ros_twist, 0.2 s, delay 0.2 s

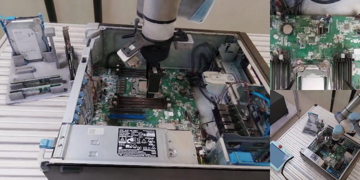R 332 -34 41, 5 -1 -100, 100 -7 5, 88. Camera 759 -129 472, -69 9 -72, 6 100 7

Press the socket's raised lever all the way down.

twist: {linear: {x: -0.002, y: 0.000, z: 0.000}, angular: {x: 0.00, y: 0.00, z: 0.00}}
gripper: {position: 0.089}
